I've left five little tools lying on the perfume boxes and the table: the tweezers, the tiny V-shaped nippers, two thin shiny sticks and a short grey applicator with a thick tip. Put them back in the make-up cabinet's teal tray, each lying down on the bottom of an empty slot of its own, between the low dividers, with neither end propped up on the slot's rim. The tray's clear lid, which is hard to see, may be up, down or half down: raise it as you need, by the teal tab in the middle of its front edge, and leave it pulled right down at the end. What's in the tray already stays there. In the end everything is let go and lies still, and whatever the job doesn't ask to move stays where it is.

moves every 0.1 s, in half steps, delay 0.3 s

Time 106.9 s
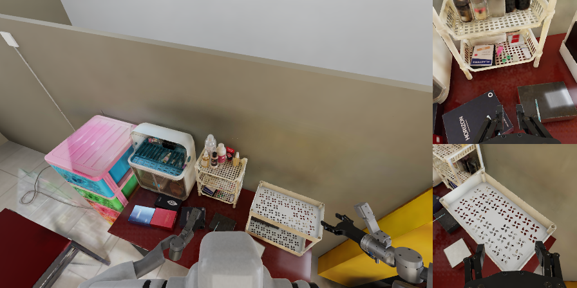C547 R620700332468558575592500540072e622706219 L486772361539550577589501454020e392723271

L531552459
L526546468
L516536477
L513530483
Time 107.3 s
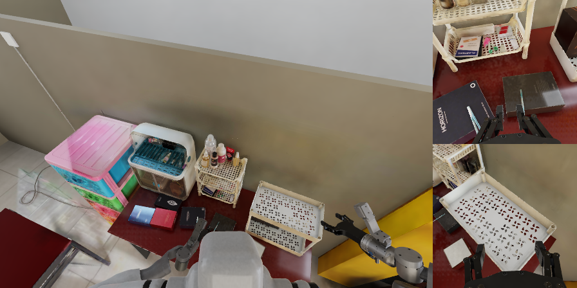C547 R620700332468558575592500540072e622706219 L493781353540550577588501453020e396730268

L509528487500500500500
L507524491
L503518492
L504514496
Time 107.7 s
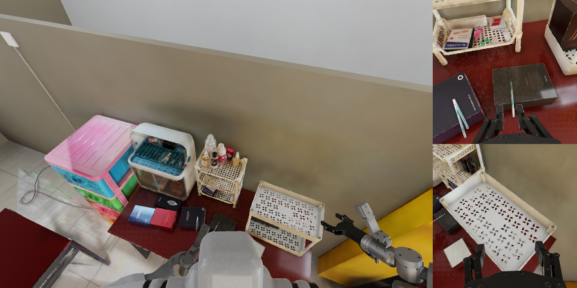C547 R620700332468558575592500540072e622706219 L496787350541550576588500453020e399735267

L504516498
L504516498
L502516498
L502516500
